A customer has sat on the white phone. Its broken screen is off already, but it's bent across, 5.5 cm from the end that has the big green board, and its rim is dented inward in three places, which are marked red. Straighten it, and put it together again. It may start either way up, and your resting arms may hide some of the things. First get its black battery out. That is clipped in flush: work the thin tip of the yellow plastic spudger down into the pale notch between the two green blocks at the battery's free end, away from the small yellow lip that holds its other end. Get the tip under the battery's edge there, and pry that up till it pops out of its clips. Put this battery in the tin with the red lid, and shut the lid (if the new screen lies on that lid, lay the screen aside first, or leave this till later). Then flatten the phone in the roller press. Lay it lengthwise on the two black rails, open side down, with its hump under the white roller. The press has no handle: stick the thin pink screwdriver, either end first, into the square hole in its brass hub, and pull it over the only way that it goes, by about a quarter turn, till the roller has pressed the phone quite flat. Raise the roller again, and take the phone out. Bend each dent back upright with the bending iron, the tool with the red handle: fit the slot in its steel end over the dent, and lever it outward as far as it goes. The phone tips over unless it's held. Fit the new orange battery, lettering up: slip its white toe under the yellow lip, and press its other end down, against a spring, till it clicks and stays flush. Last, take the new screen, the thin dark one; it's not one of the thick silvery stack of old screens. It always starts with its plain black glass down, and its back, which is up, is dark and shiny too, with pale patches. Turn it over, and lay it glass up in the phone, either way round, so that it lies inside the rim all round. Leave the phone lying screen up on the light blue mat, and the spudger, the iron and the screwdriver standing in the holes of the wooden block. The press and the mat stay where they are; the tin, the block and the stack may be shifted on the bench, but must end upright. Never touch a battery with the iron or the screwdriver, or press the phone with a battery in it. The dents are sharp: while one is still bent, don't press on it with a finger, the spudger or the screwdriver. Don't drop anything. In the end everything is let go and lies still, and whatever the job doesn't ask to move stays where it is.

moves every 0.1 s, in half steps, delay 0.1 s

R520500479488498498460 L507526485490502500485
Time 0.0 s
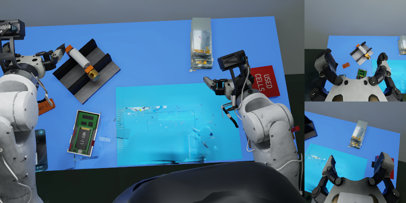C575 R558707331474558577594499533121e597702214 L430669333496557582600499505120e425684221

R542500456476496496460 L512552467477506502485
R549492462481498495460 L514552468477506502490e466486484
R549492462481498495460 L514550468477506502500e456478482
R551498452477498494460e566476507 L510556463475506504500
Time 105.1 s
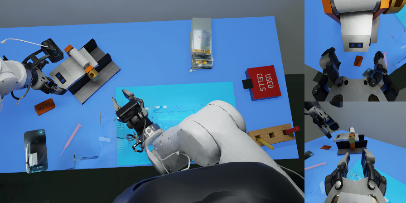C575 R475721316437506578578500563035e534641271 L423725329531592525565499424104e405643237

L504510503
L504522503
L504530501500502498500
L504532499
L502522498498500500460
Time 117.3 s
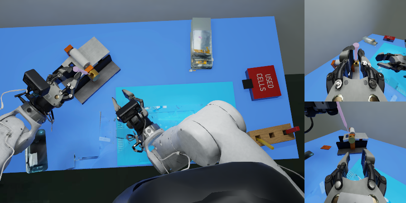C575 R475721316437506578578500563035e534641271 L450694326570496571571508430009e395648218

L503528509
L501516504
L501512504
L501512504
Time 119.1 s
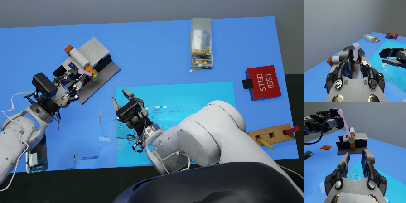C575 R475721316437506578578500563035e534641271 L451704328570495571571508431009e400655223

L504506499
L505504497
L504504499497500504492
L506504501495500505492
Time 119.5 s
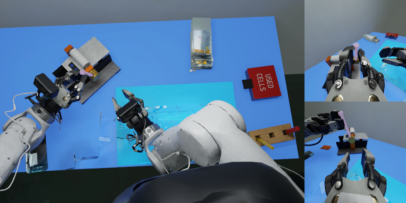C575 R475721316437506578578500563035e534641271 L452705328570495571571508430009e401656223

L506502503
L508502503497498504492
L507504507491500503492
L506504511488502500492
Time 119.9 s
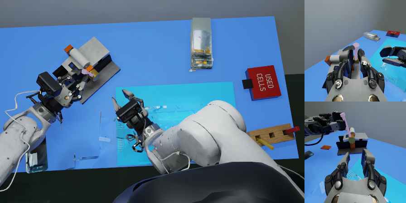C575 R475721316437506578578500563035e534641271 L453706329570499572572508431009e400655223

L502506511490504496492
L501508508493504495492
L501508506
L501508504
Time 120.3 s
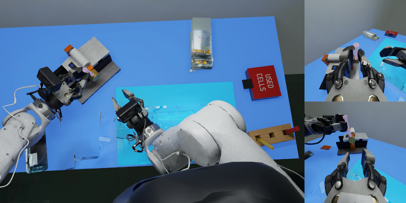C575 R475721316437506578578500563035e534641271 L453708330571503570570502429009e401655225

L501510504498502498492
L502514502
L502510502
L502504500
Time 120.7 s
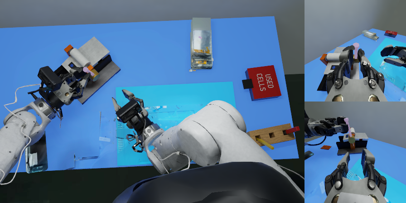C575 R475721316437506578578500563035e534641271 L453710331572503570570501428009e403656226

hold
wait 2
L505500505488500510492
L510498510478500521492
L512494512476500524492
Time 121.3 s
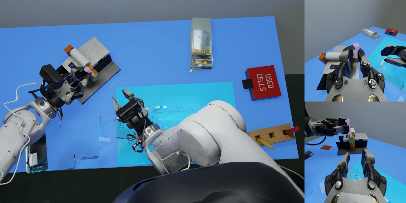C575 R475721316437506578578500563035e534641271 L454711332571510569570500428009e402654226

L512496510475500526492
L514498511475500526492
L514498513475500526492
L514500513475502526492
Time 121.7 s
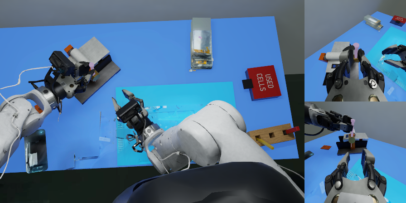C575 R475721316437506578578500563035e534641271 L456711334567536565570499429009e399646227

L514502513475502526492
L514504513475500526492
L516504513475500526492
L518508515475500526492
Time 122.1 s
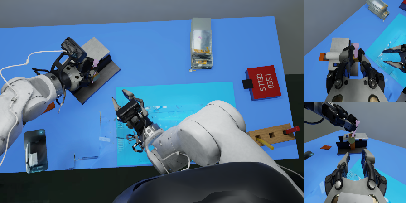C575 R475721316437506578578500563035e534641271 L459712336558560556570498429009e401640232

L518510515475500526492e533492544
L518512515475500526492e538494549
L518514515476500524492
L514514513478500523492
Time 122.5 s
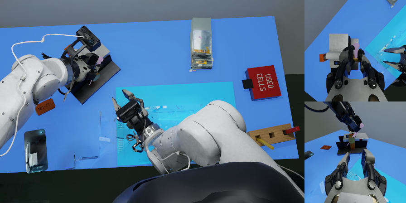C575 R475721316437506578578500563035e534641271 L461714339545579542570498429009e407638241

L512514510480500521492
L511514508483500517492
L511512508485500516493
L509512508487500514492
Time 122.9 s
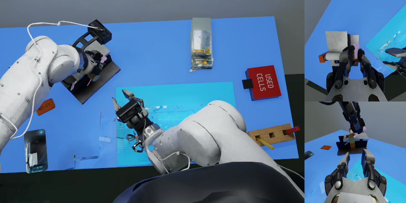C575 R475721316437506578578500563035e534641271 L462716340532590530571498429009e416636249

L509514506487500514492
L509514506485500514492
L507514505485500514493
L507514505487500514493
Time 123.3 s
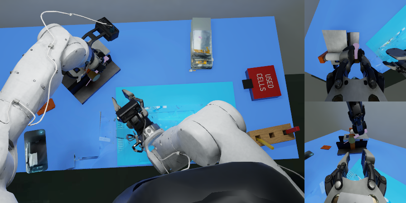C575 R475721316437506578578500563035e534641271 L463718341523595520571498429009e425635255

L508514503487500514493
L508516503485500514493
L508516503485500514492
L506514503493498507492
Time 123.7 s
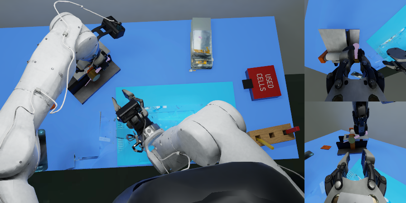C575 R475721316437506578578500563035e534641271 L463720341512599509570498429010e436636260

L506514503
L500500500500500500492
hold
L499494494
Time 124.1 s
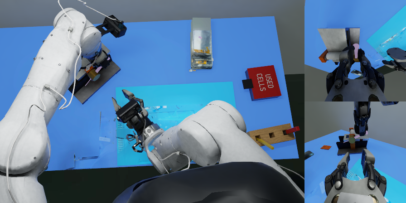C575 R475721316437506578578500563035e534641271 L463720342510599507571498429010e440637262

L499494492
L499498494
hold
hold
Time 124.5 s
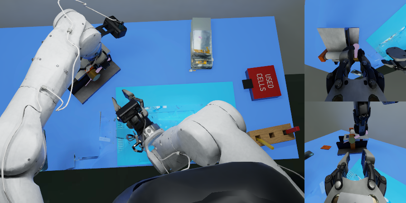C575 R475721316437506578578500563035e534641271 L463719341510599508571498429010e437636261

hold
L496494497510500490492
L496490497522498477492
L493488495527498472492
L495486491527500472492
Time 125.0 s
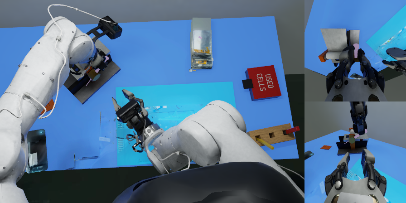C575 R475721316437506578578500563035e534641271 L463718341520596518571498430009e427635256

L494486489527500472492
L494486489527500472492
L494486489527500472492
L492488488527500472492
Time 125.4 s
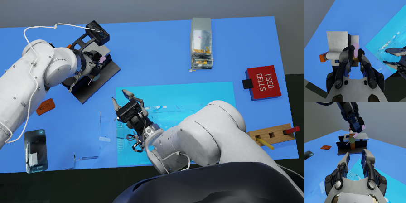C575 R475721316437506578578500563035e534641271 L461715339538585536570499429009e411636245

L492488486527500470492
L490490486527500472492
L488492486525500472492
L488492486525500472492e474536451
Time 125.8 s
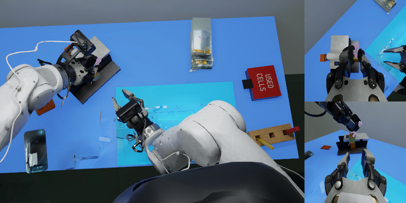C575 R475721316437506578578500563035e534641271 L460712337554566552570499428009e402640234

L488494486525498472492e481538454
L486496485525498470492
L487500484527500472492
L484500485527500472492
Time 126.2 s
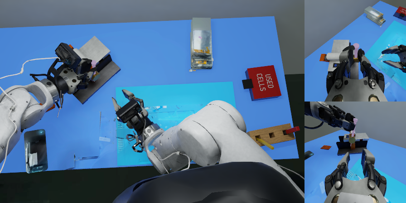C575 R475721316437506578578500563035e534641271 L457710335565542563569499428009e399646226

L484502485525498474492
L486504487525498474492
L486508487525500472492
L484510487525500472492
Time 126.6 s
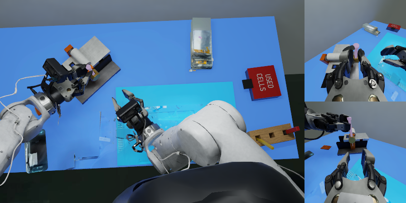C575 R475721316437506578578500563035e534641271 L455709332571515569569500428009e400653224

L491508492513498484492
L493508495510498488492
L491504492519500483492
L491508492517500483492
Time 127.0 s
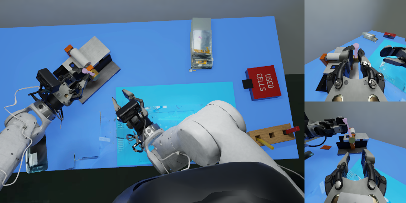C575 R475721316437506578578500563035e534641271 L453710330572496569569500428009e405660225

L491510494515498482492
L491508492518498481492
L491508494517498485492
L496506497507500493520
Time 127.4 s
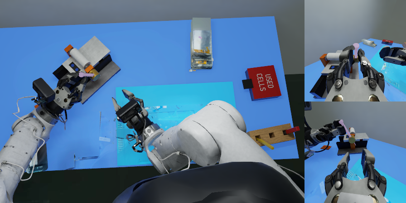C575 R475721316437506578578500563035e534641271 L451710328570477568570500428009e412668228

L500506500500500498520
L498502502500500500516
hold
hold
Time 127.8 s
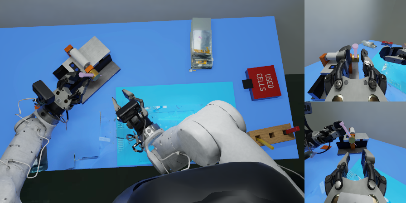C575 R475721316437506578578500563035e534641271 L451711328570474567569500428027e416671230

hold
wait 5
L479508478498500500500
L458514458496498497500
L465516468
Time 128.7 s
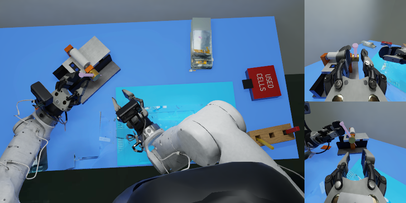C575 R475721316437506578578500563035e534641271 L448711326569474567570500428028e414670229

L477510482485498495517
L476502486475496492517
L470498485469494489510
L476496488467494488500
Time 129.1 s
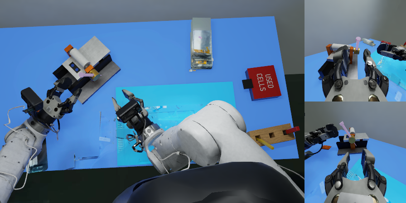C575 R475721316437506578578500563035e534641271 L442714322566481572572487431043e407667222

L480494488468494486500e461472453
L477494490468494486500e467472458
R483490503504498490500 L477496492468494484500
R468480509510496479500 L479498494468494484500
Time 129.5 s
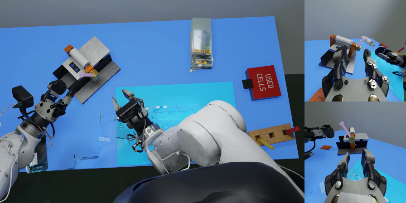C575 R474721316437506578578498563035e534640271 L437714320561493579572464441044e400661214

R458470511510496475500e507470507 L482500499469494482500
R458472511510498475500e507470507 L482502499469494482500
R461470514510498477500 L484506501471496481500
R459470513510496477500 L483506503471494481500
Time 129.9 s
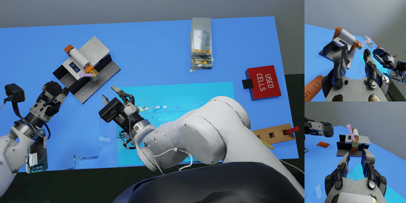C575 R467717318437513577574479564035e535635272 L432715320557504582568442456044e396656211

R455468513510496475500e504472503 L483508505471494481500
R457468513510498475500e506476503 L483508505471494479500
R461468516510498477500 L483508505473494479500
R459468515510498477500 L483510505471494481500
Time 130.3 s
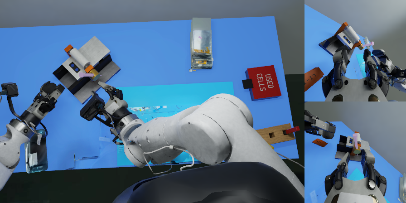C575 R459712320438520576566461564035e534629272 L429716321554513583559424473044e395653210

R472478507506498487500 L483512507471494479500
R489488502 L484512509473494477500e504510499
L484518511476496476500e509518506
Re512506510 L485516514478496472500
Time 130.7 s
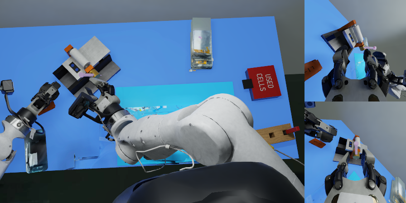C575 R454709322439522576562454563035e534627271 L426719323554521581546412492044e395653211

Re514508513 L485522514480496474500
L487520514483498479500
L490516510487500484500
L493508507493498491500
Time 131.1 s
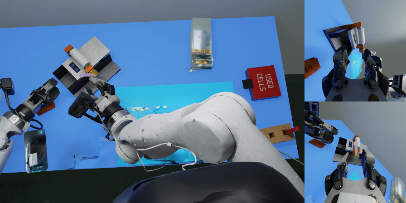C575 R455709322439522576562454563035e535627272 L424723325557522579530405505044e398657214

L495508505493498491500
L495512505492500486500
L494514509490500486500
L492514509490498486500
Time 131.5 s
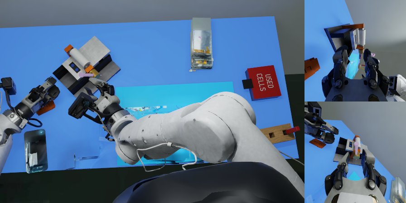C575 R454709321439522576562454563035e535628272 L423725326559521578521403510044e400659217

L495508507493498491500
L496506501
hold
hold
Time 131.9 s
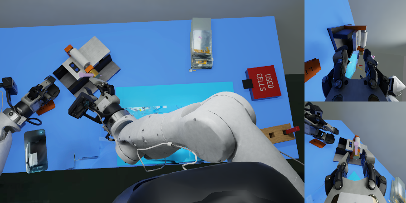C575 R454709322439522576562454563035e535628272 L422726328559521578516402514044e402662219

hold
R494504509 L510504512
R486506520 L522508524
R483506526502500502500 L531508530
R483506526 L529508529
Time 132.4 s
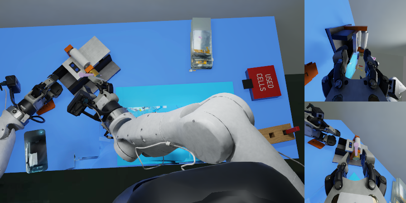C575 R453710324439522576563454563035e535629272 L425727330559521578516402514044e404663221

R484508524 L527510529
R483506526502498500500e505526505 L529512529
R489504514e511522508 L526510527
R501502508 L521508522
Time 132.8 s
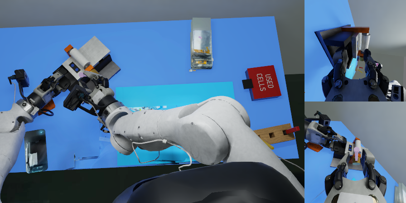C575 R450711328438521576562453563035e534633272 L431729336559521578516402514044e408665226

L517508519
L510506510
L509504508
L507504509
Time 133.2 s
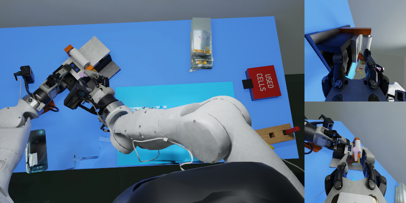C575 R450711329438521576562454563035e535634272 L434730339559521578516402514044e412667230

L512504512
L512504510
L510504510
L509504508
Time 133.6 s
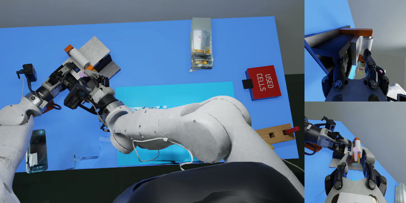C575 R450711329438521576562454563035e535634272 L435731341559521578516402514044e414667231

R500500500500500500465e507508505 L505502505500500500460
R500500500500500500465e507508505 L502502500500500500460
R502502500500502502478 L500500500500500500470
R500502500500500500492 L500502500500502500484
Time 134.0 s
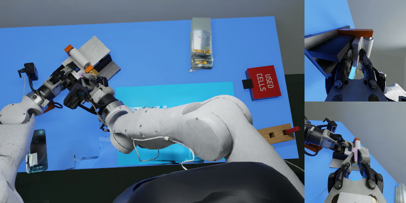C575 R449711329438520576562454563009e536634273 L436731342559520578515402514018e415668232

R500502500500500500492 L500502498500502500484
R500500500500500500492 L500502500498500502484
hold
hold
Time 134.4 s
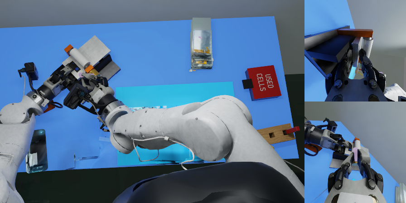C575 R449711329438520576563454563009e536635273 L436731343559520578515402514018e415668232

L498504498
hold
hold
hold
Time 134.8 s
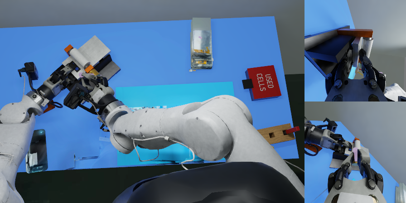C575 R449711329438520576563454563009e536634273 L436731343559521578516402514018e415668233

R498490498
R495480493
R491472492
R489472492
R489470492
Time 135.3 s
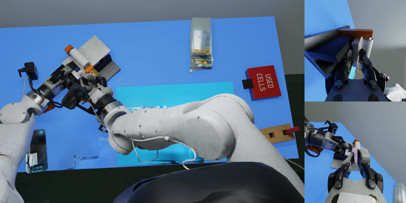C575 R449708328439521576563454563009e536632273 L436731343559521578516402514018e415668233

R489470492
R484452487
R477436480
R480452484
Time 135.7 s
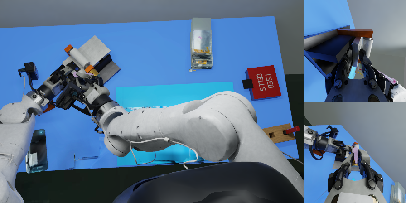C575 R447701326439521576563454563009e536627273 L436731343559521578516402514018e415668232

R515470484497494504492e533474520 L493496493
R548476480493492507492e561468535 L488490486502500498490
R566480481488492510492 L477488478
R568490481488492510492 L472488473505500495490
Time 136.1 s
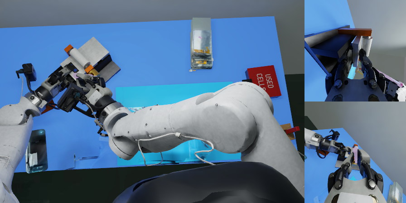C575 R451695322435521573562458567009e543620276 L435730340559521578516402514017e413667231

R572496482488492510492 L469488470505500495490
R542498489493494507492 L482492485
R546500492495496505492 L480488484505498497490
R557498485493494507492 L476486476505498495490
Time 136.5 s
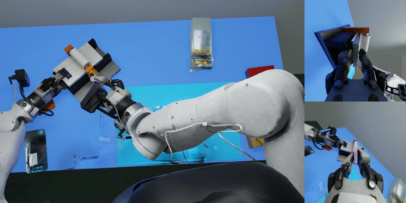C575 R463694319430522568561467572009e554616281 L430729335560518578514402512016e410667227

R575502487489494506492e555474509 L467484468505500495490
R546498494495496505492e526478502 L479488482
R547500496495498503492 L478486484505498497490
R559500488493498507492 L471482477507498497490
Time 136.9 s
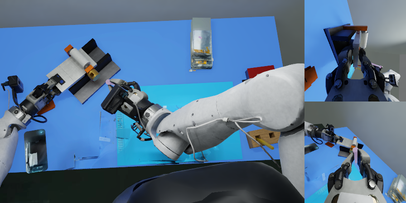C575 R473694316427522564559474576009e563613283 L425728330560516578511401511015e407666223

R575504488493498507492 L465480470507500497490
R546504492 L478484484
R546504494496502501492 L482482489503498496490
R559502490495502505492 L477476482
